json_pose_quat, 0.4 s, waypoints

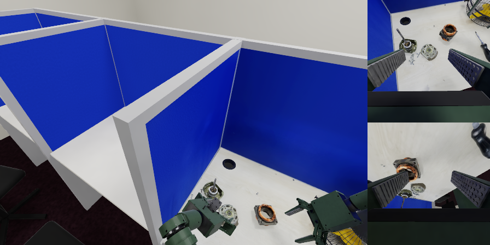R 376 -416 117, 3 47 -88, -100 7 0, 85. L 406 -141 186, 44 -47 -77, -72 -69 0, 85. Base. Head 0 39. Camera 110 -3 845, 77 0 -63, 1 -100 1
{"right": {"position": [0.376, -0.416, 0.117], "rotation": [0.177, -0.663, 0.708, 0.166], "gripper": 0.085}, "left": {"position": [0.406, -0.141, 0.186], "rotation": [0.135, 0.864, -0.370, 0.313], "gripper": 0.085}, "base": [0.000, 0.000, 0.000], "head": [0.000, 0.685]}

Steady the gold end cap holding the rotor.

{"left": {"rotation": [0.134, 0.865, -0.368, 0.313]}, "base": [0.019, -0.008, 0.019]}
